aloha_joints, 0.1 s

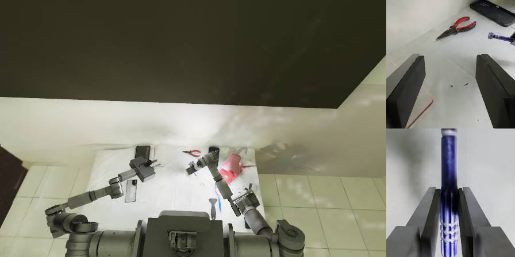R joints 140 -102 -118 -63 15 95 1, 511 -27 56, 25 15 -96, 52 -85 0, 11. L joints -104 -44 152 -127 -1 36 -36, 497 209 188, 59 -64 -49, -73 -68 0, 32. Camera -80 -19 1435, 57 0 -82, 3 -100 2
[-1.807, -0.776, 2.646, -2.215, -0.025, 0.626, -0.633, 0.40, 2.450, -1.777, -2.064, -1.097, 0.260, 1.665, 0.025, 0.13]

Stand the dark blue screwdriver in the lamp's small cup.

[-1.807, -0.776, 2.646, -2.215, -0.025, 0.626, -0.633, 0.40, 2.281, -1.607, -2.099, -1.468, 0.291, 1.666, 0.110, 0.00]
